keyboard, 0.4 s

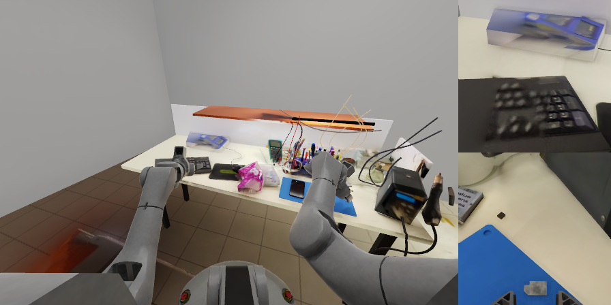R 532 546 596, 65 71 27, 39 0 -92, 28. L -211 458 750, -2 45 89, 100 1 2, 119. Base. Camera 587, 0 46 89, 100 1 0

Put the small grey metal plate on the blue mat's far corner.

R> d9 f3 w3
